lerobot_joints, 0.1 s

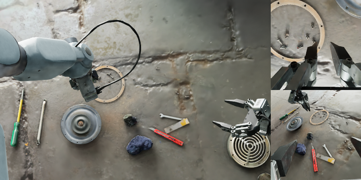R joints -71 29 7 84 48 1 -56, 357 -239 237, 29 84 -46, 83 -46 -33, 86. L joints -20 -72 121 -71 -6 -6 28, 441 188 62, 0 0 -100, -48 88 0, 20. Camera 136 -5 1332, 24 2 -97, 8 -100 0
{"right_j1.pos": -71.0, "right_j2.pos": 28.6, "right_j3.pos": 6.7, "right_j4.pos": 84.1, "right_j5.pos": 47.6, "right_j6.pos": 0.6, "right_j7.pos": -56.3, "right_grip.pos": 85, "left_j1.pos": -19.7, "left_j2.pos": -72.3, "left_j3.pos": 121.0, "left_j4.pos": -71.3, "left_j5.pos": -6.3, "left_j6.pos": -5.9, "left_j7.pos": 27.7, "left_grip.pos": 20}

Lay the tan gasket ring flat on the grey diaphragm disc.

{"right_j1.pos": -71.0, "right_j2.pos": 28.6, "right_j3.pos": 6.7, "right_j4.pos": 84.1, "right_j5.pos": 47.6, "right_j6.pos": 0.6, "right_j7.pos": -56.3, "right_grip.pos": 86, "left_j1.pos": -18.4, "left_j2.pos": -72.5, "left_j3.pos": 120.9, "left_j4.pos": -69.7, "left_j5.pos": -6.1, "left_j6.pos": -6.0, "left_j7.pos": 27.4, "left_grip.pos": 19}
